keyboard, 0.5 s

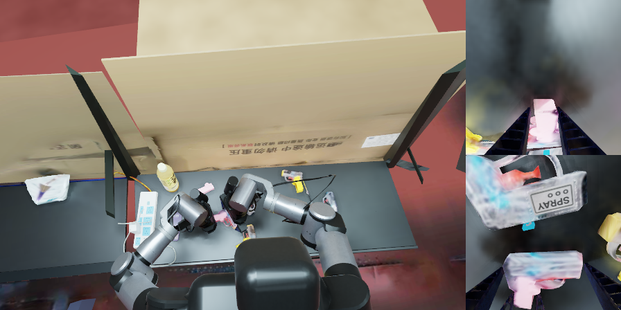R -16 1349 258, -14 99 -8, 52 0 -86, 102. L -86 1354 251, 20 98 3, -36 5 93, 35. Camera 1367, 0 93 37, 100 0 0

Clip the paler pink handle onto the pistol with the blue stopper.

R> d2 r27 i1 q2 l1 L> r18 w1
